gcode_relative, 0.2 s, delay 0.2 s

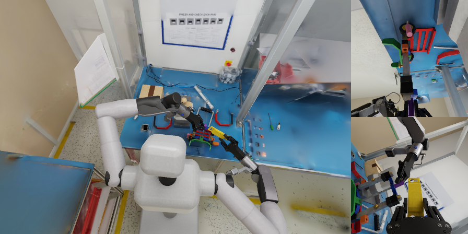R 263 -269 238, 64 72 26, 9 -40 91, 35. L 335 -161 219, -10 -71 -70, 98 -17 3, 13. Camera -199 -34 1173, 52 3 -85, 7 -100 1

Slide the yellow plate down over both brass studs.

T1 G91 G1 X-5.6 Y10.9 Z-11.1 A-3.8 B-1.6 C3.0 S0.0
T2 G91 G1 X0.0 Y0.0 Z0.0 A0.0 B0.0 C0.0 S0.0
